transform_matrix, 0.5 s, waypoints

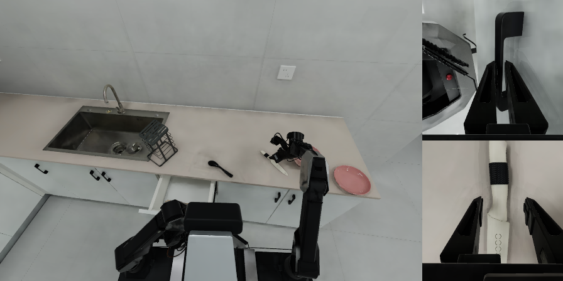R 518 -322 45, 46 34 -82, 60 -80 0, 38. L 160 204 -124, 49 21 -85, 87 -8 48, 8. Camera -97 -12 903, 64 4 -76, 4 -100 -2
right matrix: 0.656 0.600 0.458 0.518 0.496 -0.800 0.339 -0.322 0.569 0.005 -0.822 0.045; gripper: 0.038
left matrix: -0.035 0.872 0.489 0.160 0.975 -0.077 0.207 0.204 0.218 0.484 -0.848 -0.124; gripper: 0.008

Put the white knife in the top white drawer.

right matrix: 0.661 0.600 0.451 0.524 0.496 -0.800 0.338 -0.316 0.564 0.001 -0.826 0.016; gripper: 0.040
left gripper: 0.000
